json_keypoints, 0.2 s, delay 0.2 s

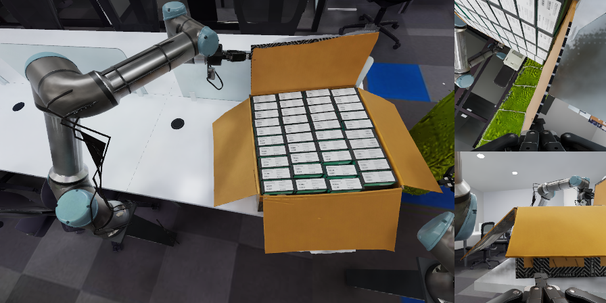R 342 -624 83, -22 98 0, 98 22 0, 0. L 616 107 371, 13 -99 -11, 85 16 -50, 0. Camera -62 20 879, 46 18 -87, 19 -98 -10
{"right": {"points": [367.9, -741.3, 83.2, 331.8, -626.5, 83.5, 351.3, -622.1, 83.4]}, "left": {"points": [600.5, 225.3, 383.4, 624.6, 108.7, 365.8, 607.5, 105.4, 375.7]}}

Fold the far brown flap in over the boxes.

{"right": {"points": [367.8, -741.2, 83.0, 331.5, -626.4, 83.5, 351.4, -621.9, 83.4]}, "left": {"points": [572.7, 215.5, 386.1, 592.0, 99.4, 360.5, 574.9, 96.1, 370.4]}}
